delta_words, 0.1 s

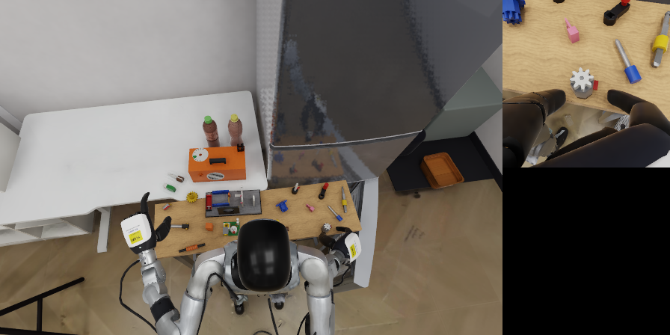R 312 1076 273, -24 70 67, 94 1 33, 49, tips -18 90 192, -20 153 199, -18 101 111, -38 101 107, -57 105 101. L -336 899 313, 19 51 84, -49 -69 53, 103, tips 10 63 199, 8 184 199, 12 102 112, 31 108 109, 50 113 101. Camera 1120, -1 89 46, 100 1 0

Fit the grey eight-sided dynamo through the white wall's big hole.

R left 6 down 2 near 1 ccw 1 close 2t500500500 L right 0 tipaway 0
